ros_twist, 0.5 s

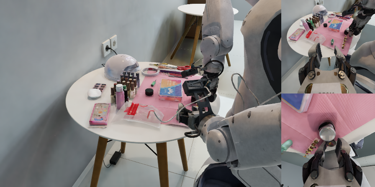R 216 -54 27, 4 -3 -100, -59 -81 0, 28. L 258 184 124, 55 -79 -26, -82 -57 0, 42. Camera 183 820 554, 30 -81 -51, -94 -35 1

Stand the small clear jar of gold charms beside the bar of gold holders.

right_twist: {linear: {x: 0.002, y: -0.003, z: -0.015}, angular: {x: -0.01, y: -0.01, z: 0.00}}
right_gripper: {position: 0.000}
left_twist: {linear: {x: 0.000, y: 0.000, z: 0.000}, angular: {x: 0.00, y: 0.00, z: 0.00}}
left_gripper: {position: 0.042}
